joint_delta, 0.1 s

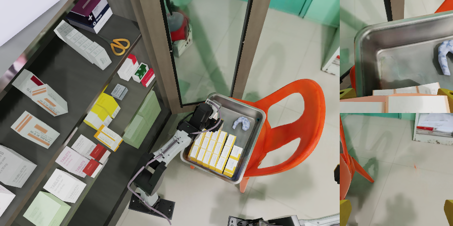R joints -64 91 94 -61 -49 -48, 275 -498 299, 84 3 -54, 2 -100 -3, 94. L joints -24 102 72 -14 0 1, 450 33 136, 66 -29 -69, -41 -91 -2, 82. Camera -19 -5 1251, 36 19 -91, 23 -97 -11

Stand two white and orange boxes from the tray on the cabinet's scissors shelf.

L502447368689500493501
